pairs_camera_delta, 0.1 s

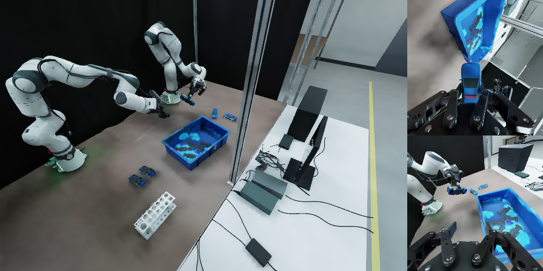R -262 -161 1231, 48 10 87, 62 67 -41, 78. L -130 -295 1478, -36 84 -41, 41 -25 -88, 50. Camera 1020, 0 -75 -67

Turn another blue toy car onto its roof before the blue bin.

R: position x=+23 y=-27 z=+31 rotation rx=+1.5 ry=+1.5 rz=-10.7 | L: position x=-26 y=+40 z=-45 rotation rx=+10.4 ry=-18.7 rz=+14.9 grip=-40
